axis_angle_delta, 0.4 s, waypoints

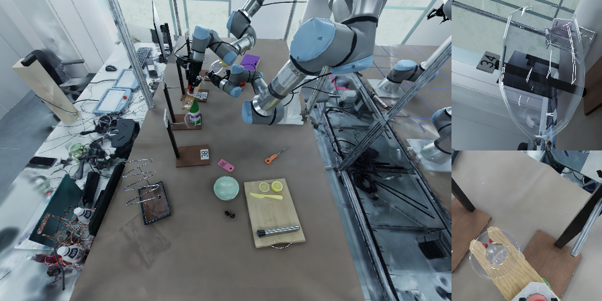R 632 133 285, 26 21 -94, 63 -78 0, 27. L 567 -172 187, 69 -72 -6, -26 -16 -95, 11. Camera 403 1107 996, 1 -59 -80, -100 -4 2

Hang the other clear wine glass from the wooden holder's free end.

right position: 0.0 0.0 0.0; rotation: 0.82 0.56 -0.12 0.1; gripper: 0.0
left position: 2.2 3.8 -0.3; rotation: 0.74 -0.62 0.27 30.8; gripper: 0.0
